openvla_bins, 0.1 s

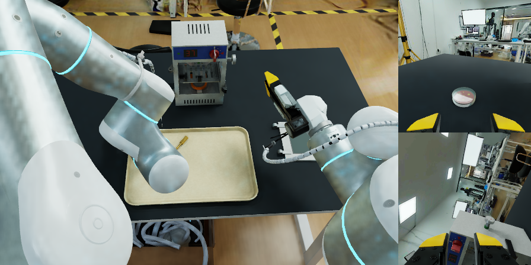R 192 -148 934, -38 -81 44, 18 40 90, 32. L -243 -23 1074, -47 -38 79, 86 -40 32, 59. Camera 857, 1 -62 -79

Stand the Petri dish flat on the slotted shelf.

128 128 128 128 128 128 58 126 126 130 128 128 128 108
